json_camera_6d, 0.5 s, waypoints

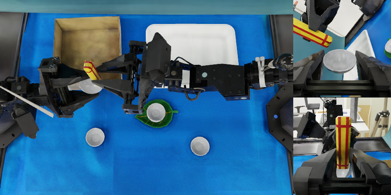R -101 -45 555, -100 -5 8, 8 -95 29, 21. L -130 -28 613, 100 -9 1, 6 75 66, 53. Camera 798, 0 -28 -96
{"right": {"position": [-0.101, -0.045, 0.555], "rotation": [-0.062, -0.293, -0.954, 0.076, -0.954, 0.289], "gripper": 0.021}, "left": {"position": [-0.130, -0.028, 0.613], "rotation": [0.065, 0.652, -0.755, 0.064, 0.753, 0.655], "gripper": 0.053}}

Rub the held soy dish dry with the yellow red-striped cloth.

{"right": {"position": [-0.102, -0.049, 0.542], "rotation": [-0.035, -0.294, -0.955, 0.071, -0.954, 0.291], "gripper": 0.001}, "left": {"position": [-0.130, -0.026, 0.620], "rotation": [0.075, 0.956, 0.283, -0.048, -0.280, 0.959], "gripper": 0.012}}
